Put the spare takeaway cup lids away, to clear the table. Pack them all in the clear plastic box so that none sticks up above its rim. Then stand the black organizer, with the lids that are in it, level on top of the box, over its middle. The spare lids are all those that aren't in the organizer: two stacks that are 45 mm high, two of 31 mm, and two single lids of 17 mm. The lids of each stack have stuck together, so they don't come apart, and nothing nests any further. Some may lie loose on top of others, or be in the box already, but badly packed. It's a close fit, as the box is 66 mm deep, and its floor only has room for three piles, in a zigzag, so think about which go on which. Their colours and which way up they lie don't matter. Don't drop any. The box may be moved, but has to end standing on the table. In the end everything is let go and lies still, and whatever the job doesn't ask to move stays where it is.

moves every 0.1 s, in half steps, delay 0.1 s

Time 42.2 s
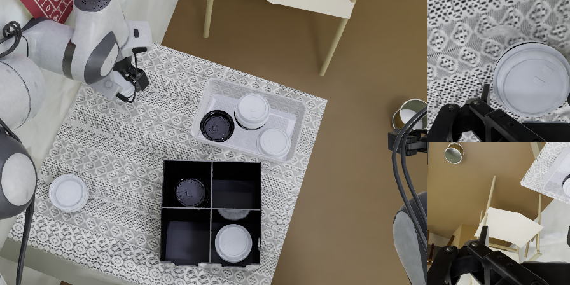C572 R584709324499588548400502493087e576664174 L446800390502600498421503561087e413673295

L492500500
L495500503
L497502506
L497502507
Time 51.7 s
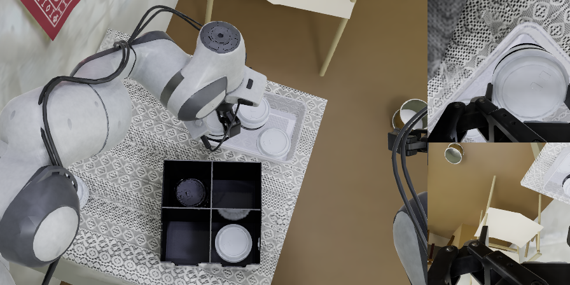C572 R584709324499588548400502493087e576664174 L503787359500600496456504590079e433661286

L503532515508500501490
L503528515510502502490
L501524515510502502490
L501524516510500502490
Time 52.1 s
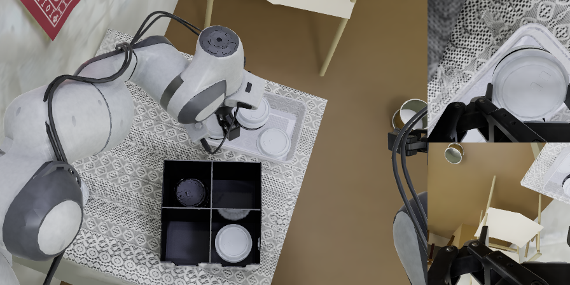C572 R584709324499588548400502493087e576664174 L503791359501600495456505590079e433663288

L501522515510500502490
L501524515510500502490
L501526515510500502490
L501520515510500502490
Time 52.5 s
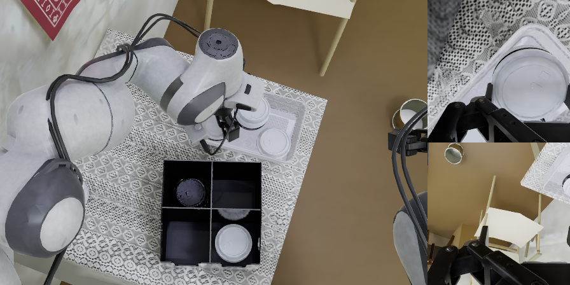C572 R584709324499588548400502493087e576664174 L503793359501600495456505590079e433664289

L501516515510500502490
L501510515510500502490
L501508515512500502490
L501508515512500502490
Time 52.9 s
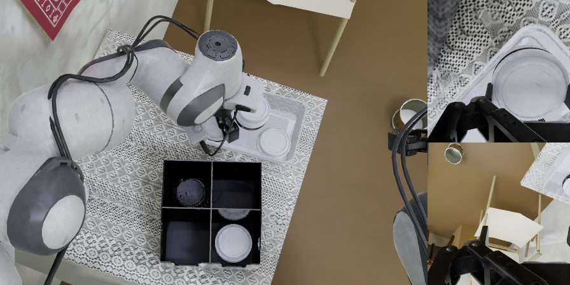C572 R584709324499588548400502493087e576664174 L503794359501600496456504590079e434665289

L502506511508500501490
L501504504
hold
hold
